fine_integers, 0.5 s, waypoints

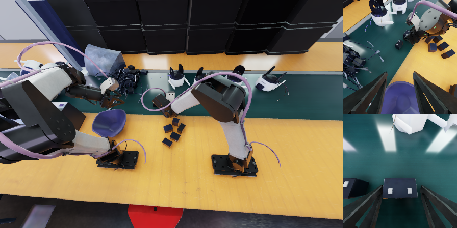R 354 37 17, 75 -2 -66, 0 -100 2, 72. L 258 288 186, 39 -60 -70, -84 -55 0, 51. Camera -93 -5 594, 54 5 -84, 5 -100 -3
35384,3695,1669,28419,132,12901,7240,25760,28757,18565,22899,-12361,9534,5087

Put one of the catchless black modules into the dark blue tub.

32717,77,8678,28813,2371,13639,7274,24711,21644,17833,22163,-15146,7294,5160
